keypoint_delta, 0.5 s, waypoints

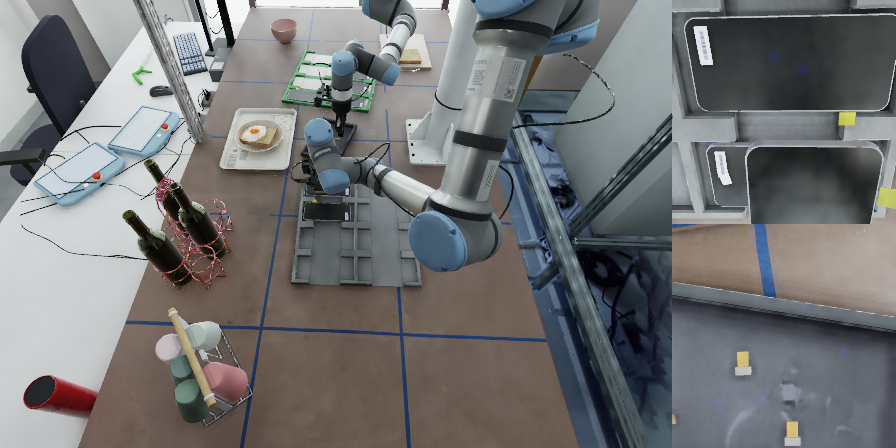R 13 953 1131, -1 100 1, 20 -1 98, 18. L -45 908 848, 2 93 36, -100 0 5, 76. Camera 995, -1 82 58, 100 1 0

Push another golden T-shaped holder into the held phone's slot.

R500524499502499504500499495 L500500502541500499460500503
